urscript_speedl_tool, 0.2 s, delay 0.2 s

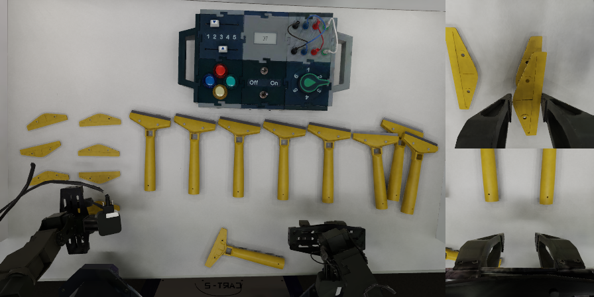R 204 762 -239, 0 100 -1, 100 0 -2, 44. L -339 833 -224, 0 100 2, 4 2 -100, 29. Camera 875, -1 100 -8, 100 1 0

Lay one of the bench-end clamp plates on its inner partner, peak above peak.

speedl(in_tool([0.000, 0.000, 0.000, 0.00, 0.00, 0.00]), a=5) # right
rq_move(96) # right
speedl(in_tool([0.013, 0.000, 0.023, -0.01, 0.00, -0.06]), a=5) # left
rq_move(188) # left
